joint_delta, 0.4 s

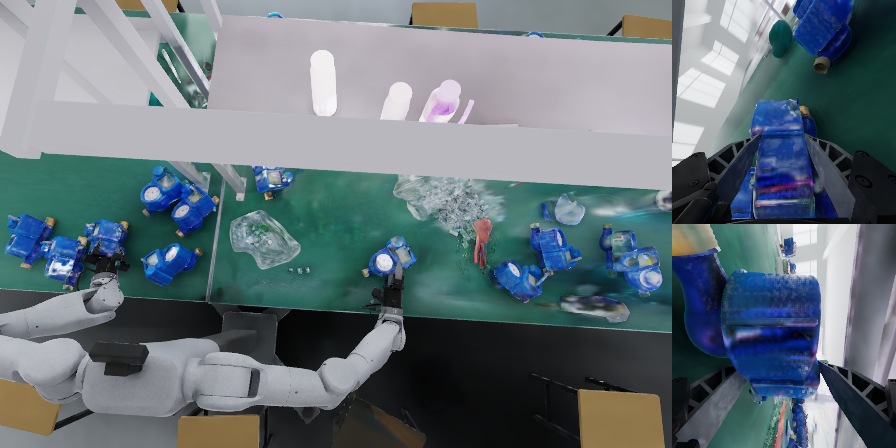R joints 77 28 -119 -39 -19 -36 -50, 342 -648 80, 99 -9 -11, 9 -11 99, 72. L joints 37 -9 24 -123 -54 19 70, 351 375 94, 81 38 -45, -13 -63 -76, 56. Camera 196 -445 1433, 20 1 -98, 6 -100 0

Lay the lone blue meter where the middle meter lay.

R499500501498502502500459 L501495500503497502501515
